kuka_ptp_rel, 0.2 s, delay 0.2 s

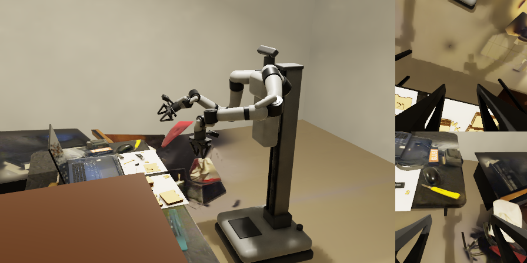R joints 4 19 10 -135 9 68 -2, 585 -296 158, 85 -13 -51, -4 -98 18, 90. L joints -45 55 -41 -95 -29 -45 -81, 497 226 109, -1 0 -100, -38 92 0, 46. Torso joints 559. Base. Camera 988 1767 824, -28 -90 -34, -95 30 0

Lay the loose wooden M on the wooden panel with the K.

R: GRIP(89.4)
L: GRIP(45.9)
SET_base({forward 9.9, left -0.9, turn_left 0.00})
